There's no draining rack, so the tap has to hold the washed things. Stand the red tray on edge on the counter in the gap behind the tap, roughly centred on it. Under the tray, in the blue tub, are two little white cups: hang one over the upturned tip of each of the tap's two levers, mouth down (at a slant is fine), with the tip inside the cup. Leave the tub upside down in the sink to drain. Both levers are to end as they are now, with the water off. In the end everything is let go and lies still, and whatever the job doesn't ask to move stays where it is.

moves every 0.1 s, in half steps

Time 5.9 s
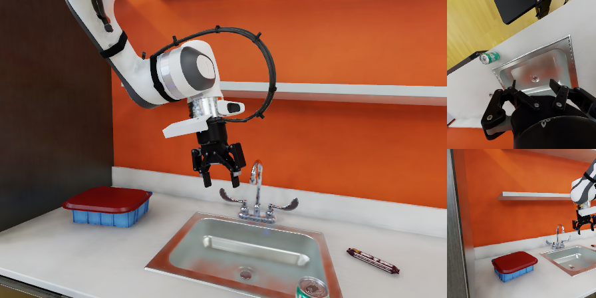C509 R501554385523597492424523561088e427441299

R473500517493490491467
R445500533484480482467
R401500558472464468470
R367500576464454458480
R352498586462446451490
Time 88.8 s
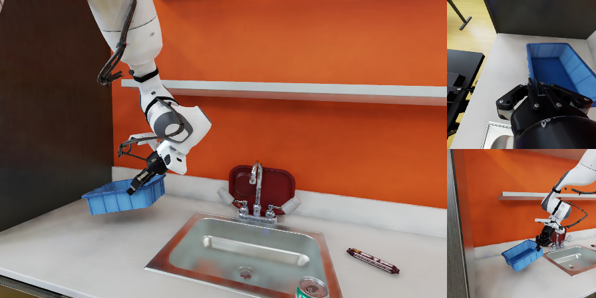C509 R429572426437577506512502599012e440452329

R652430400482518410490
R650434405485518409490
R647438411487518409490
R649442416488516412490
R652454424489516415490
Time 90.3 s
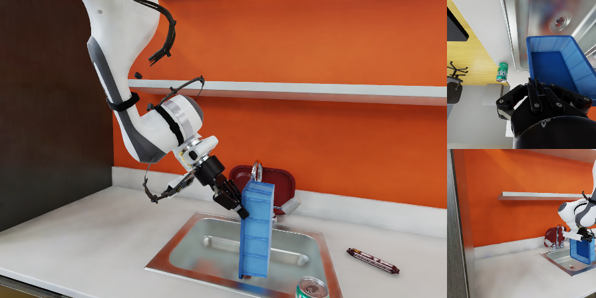C509 R520571384570568479527503596011e438447319

R611614515488502436490
R580614528491502446490
R558606538494500454490
R541582542499498467490
R534558538502498475490
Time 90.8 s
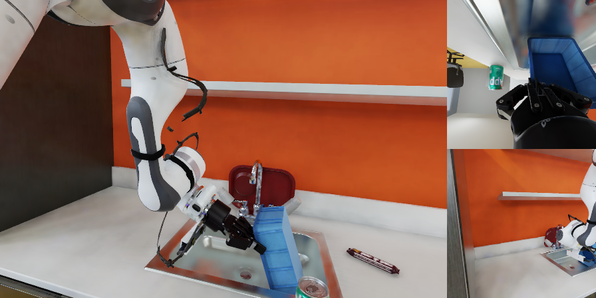C509 R530591383585545474528503596012e451461338

R526532535503498484490
R519518528504498491490
R515514522e511520516
R512512518e510516511
R511512516
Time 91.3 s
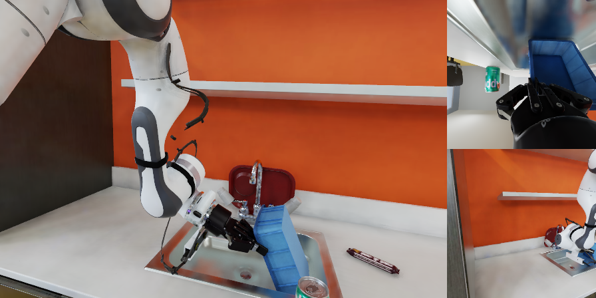C509 R532593385587541474528502596012e452465342

R511512516
R511510516
R510510513
R507508509
R504506506
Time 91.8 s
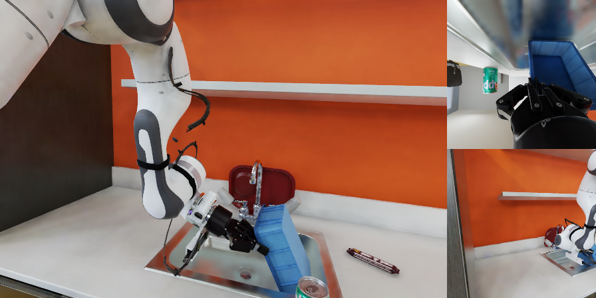C509 R533594387588540475527500596012e453466343

R503506503
R500504500
hold
hold
hold
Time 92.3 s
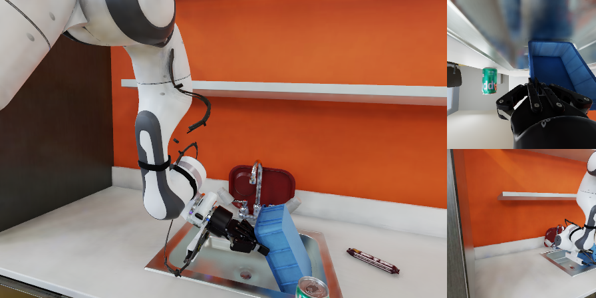C509 R534594387588540475527500596012e453467344

R494506513499500506540
R490508524502500512540
R483512534502500516540
R482508538503500519540
R469512537502502525534
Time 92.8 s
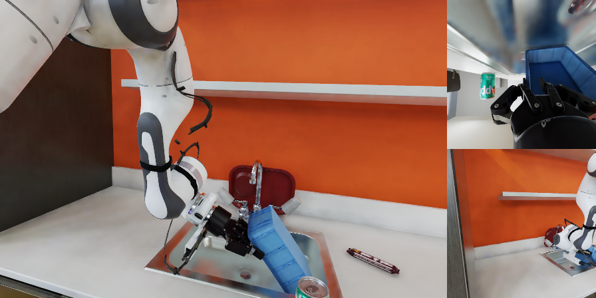C509 R531598391586546477527498596045e454468344

R457518534504502530524
R445526531505502535514
R440532529506500537505
R440536524506500542500
R440540522508500543500
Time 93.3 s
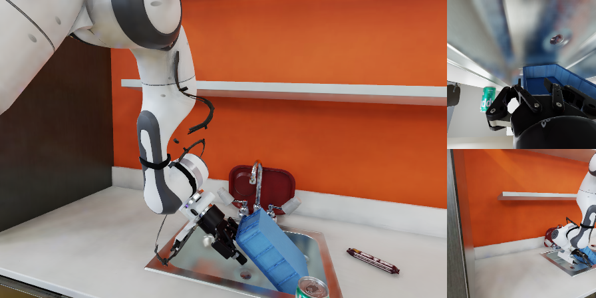C509 R521606397573565480528498596064e456468343

R446546520508498543500
R450550520508498543500
R455558520507498540500
R461562520506498537500
R466564523507498535500
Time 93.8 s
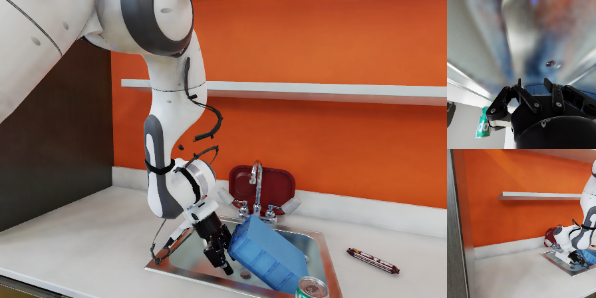C509 R512618400555582485528498596064e462471341

R469564526505498535500
R473560528505498533500
R476554531506498531500
R477544529505498528500
R480534526504496526500
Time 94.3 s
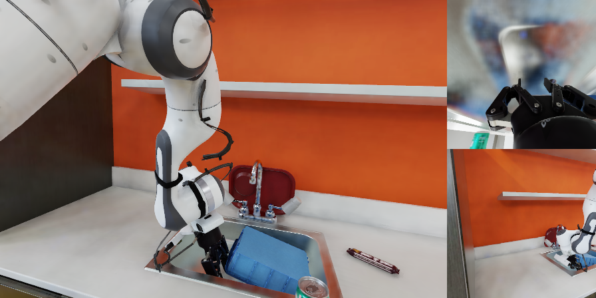C509 R507630404539592489529499596064e469478342

R479518524504496521500
R481506520504496517500e504506500
R479496519503496514500
R477488518503496514500
R474484519503496514500
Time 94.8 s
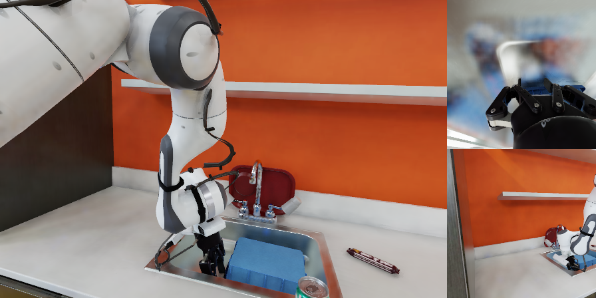C509 R503633407529595492529499596064e472480341

R473482517502496516500
R480484511502496512500
R486486507501496509500
R490488502499496506500
R491490501498496504500
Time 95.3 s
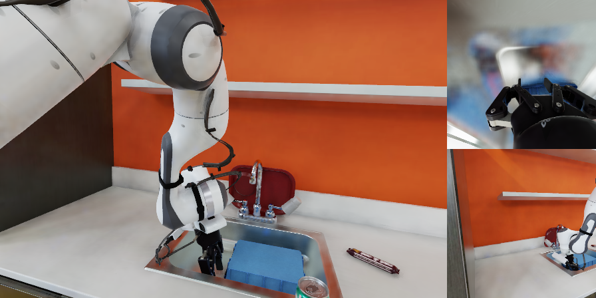C509 R501632409524597494530499596064e473480340

R491490501498496504500
R491490501498496504500
R494490499
R496490498
R499490497
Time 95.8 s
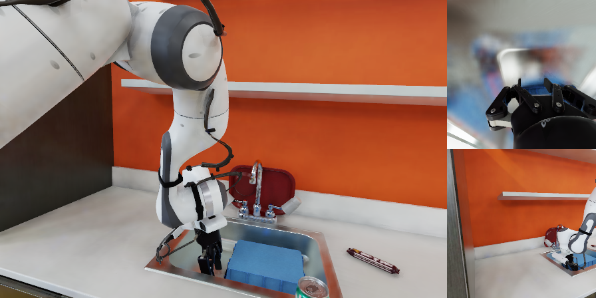C509 R500632409522597494528500596064e473480340

R499490497
R499492497
R498494495
R498496495
R497498497
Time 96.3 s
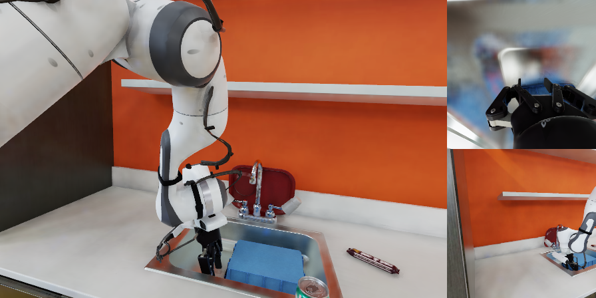C509 R500631409522597494528500596064e472479340

hold
hold
hold
R503502499
R503502499
hold
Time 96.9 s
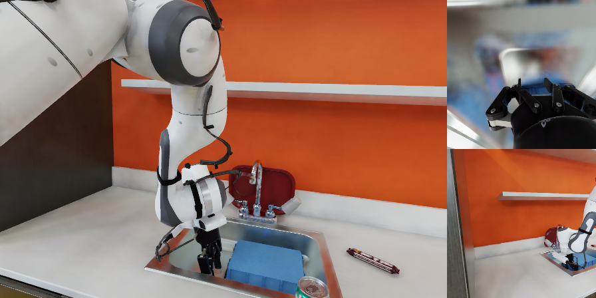C509 R499631409523597493527500596064e472479340

hold
hold
R498470504501500498524
R496440505501500498524
R493390506501502498521
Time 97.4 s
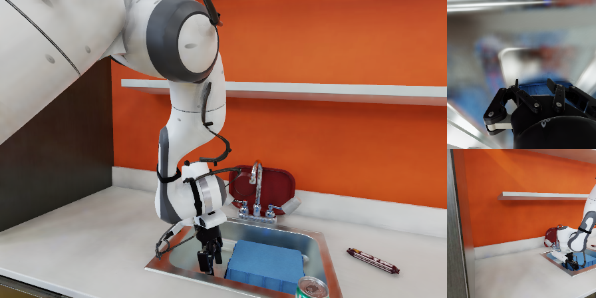C509 R500628410523597494529499596081e470476339

R490350502498502499511
R499324491499512497500
R509312478500520496500
R521312467502530494500
R527318462505536493500
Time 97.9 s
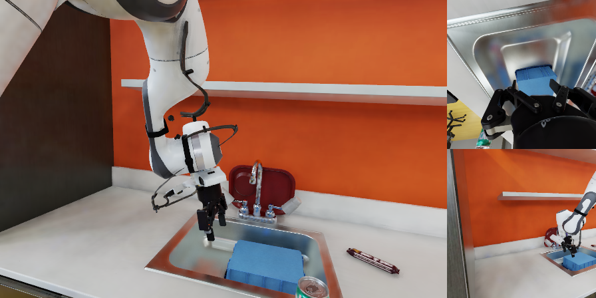C509 R501597413524597496541494591088e459460329

R528326460505540493500
R528334460505540493500e406430436
R521364466502534494500
R517392470502528494500
R508438475499516497500
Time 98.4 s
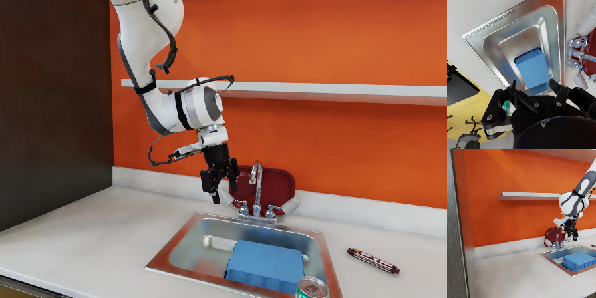C509 R506569410527596496560486578088e445449319

R502474479496508500500
R499498482495504502500
R500508485495502502500
R501508487
R502504490
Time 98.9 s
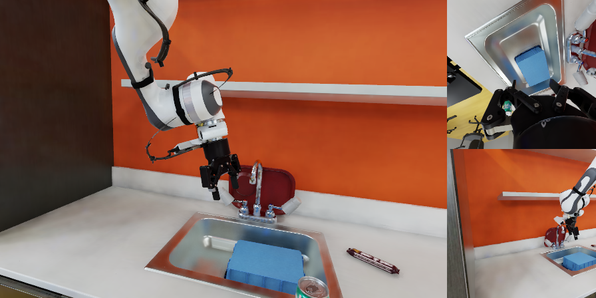C509 R506567409527596495562487577088e443447317

R503502493
R503502497
hold
hold
R503500503
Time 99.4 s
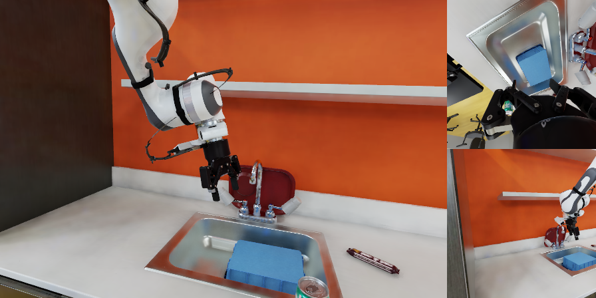C509 R506567407527596493563488577088e443447317

R503500503
R502500505
R502500505
R500500504
hold
hold
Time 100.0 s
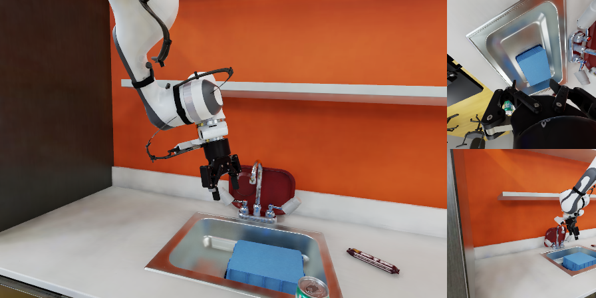C509 R506567408527596493563488577088e443447317

hold
hold
hold
hold
hold
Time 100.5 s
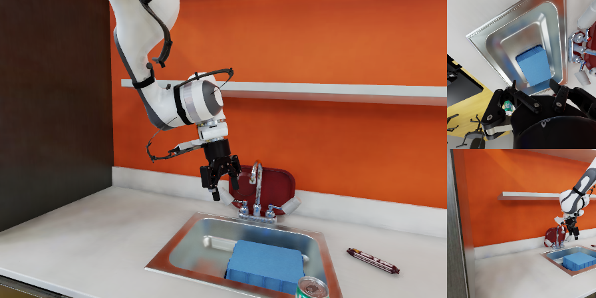C509 R506567408526596493563488577088e444447317

hold
hold
hold
hold
hold
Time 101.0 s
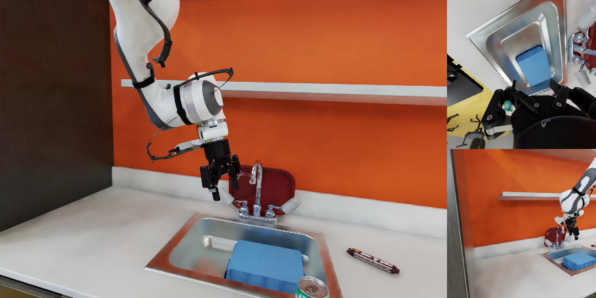C509 R506567408526596493563488577088e444447317

hold
hold
hold
hold
hold
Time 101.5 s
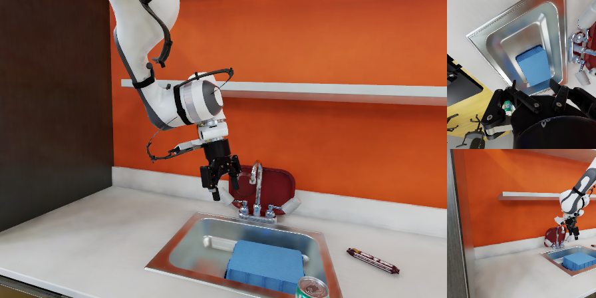C509 R506567408526596493563488577088e444447317

done
